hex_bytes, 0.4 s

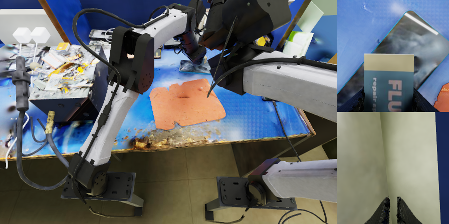R 132 106 426, 27 -42 86, -14 87 47, 10. L 108 508 577, 36 91 23, 53 1 -85, 37. Camera 562, -2 85 53, 100 3 0

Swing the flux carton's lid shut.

800800800800800800E1B7DE7F487B800800800A23
